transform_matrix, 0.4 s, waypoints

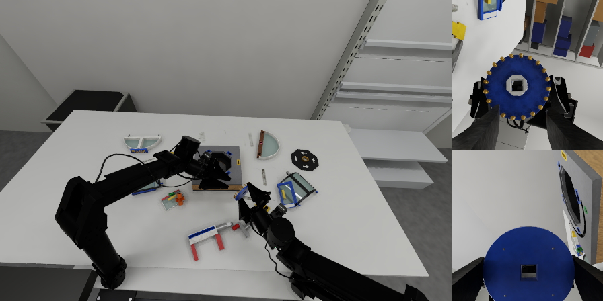R 245 -110 152, 88 47 1, -14 28 -95, 80. L 266 -45 175, -29 -93 -24, 11 -28 95, 41. Camera -59 -33 739, 64 -1 -77, 2 -100 3
right matrix: 0.453 -0.137 0.881 0.245 -0.836 0.279 0.473 -0.110 -0.310 -0.951 0.012 0.152; gripper: 0.080
left matrix: 0.950 0.107 -0.293 0.266 -0.254 -0.279 -0.926 -0.045 -0.180 0.954 -0.238 0.175; gripper: 0.041

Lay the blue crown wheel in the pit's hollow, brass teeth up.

right matrix: 0.465 -0.126 0.876 0.243 -0.826 0.293 0.481 -0.110 -0.317 -0.948 0.032 0.156; gripper: 0.039
left matrix: 0.946 0.125 -0.300 0.251 -0.255 -0.287 -0.923 -0.092 -0.201 0.950 -0.239 0.161; gripper: 0.040
